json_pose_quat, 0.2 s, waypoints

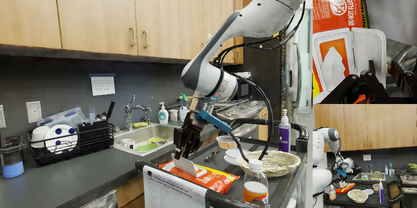R 451 318 107, -6 51 -86, -13 85 51, 31. Camera -110 636 377, 92 -39 -12, -39 -92 -6
{"arm": {"position": [0.451, 0.318, 0.107], "rotation": [0.014, 0.070, -0.962, -0.263], "gripper": 0.031}}

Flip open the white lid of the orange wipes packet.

{"arm": {"position": [0.448, 0.332, 0.095], "rotation": [0.016, 0.060, -0.964, -0.257], "gripper": 0.030}}
